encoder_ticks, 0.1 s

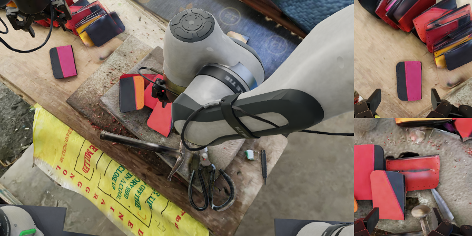R joints 4 9 44 -141 -11 147 79, 316 -20 118, 1 0 -100, -38 -92 0, 84. L joints 20 13 -23 -131 8 143 -28, 528 350 125, 0 0 -100, 30 -95 0, 81. Camera -1 1 876, 37 -2 -93, 5 -100 4
2092,2149,2549,445,1923,3722,2944,84,2275,2197,1782,553,2140,3675,1735,81

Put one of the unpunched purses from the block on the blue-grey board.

2095,2154,2544,448,1915,3722,2949,84,2274,2197,1783,553,2140,3675,1735,81
